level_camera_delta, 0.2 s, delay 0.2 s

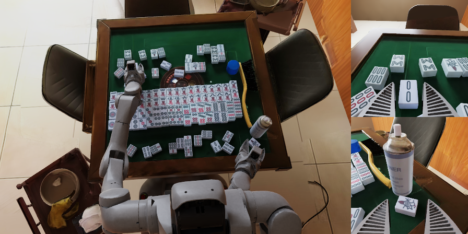R 357 1219 348, 42 62 66, 84 0 -54, 72. L -233 1250 805, -12 58 81, 99 0 14, 54. Camera 1284, -1 93 38, 100 1 0

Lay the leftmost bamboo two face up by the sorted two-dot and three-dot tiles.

R500500500500500500499 L499505509500500500501
